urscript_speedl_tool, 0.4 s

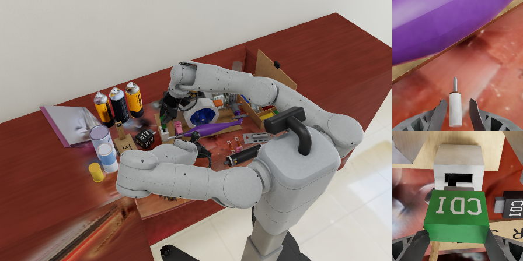R -152 1045 953, -43 90 -9, 29 5 -96, 44. L 13 1128 864, 26 70 66, 93 0 -37, 23. Camera 1178, 0 76 65, 100 0 0

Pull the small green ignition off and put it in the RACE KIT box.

speedl(in_tool([-0.001, -0.002, -0.002, 0.00, 0.00, 0.00]), a=5) # right
rq_move(255) # right
speedl(in_tool([0.000, 0.000, 0.000, 0.00, 0.00, 0.00]), a=5) # left
rq_move(180) # left
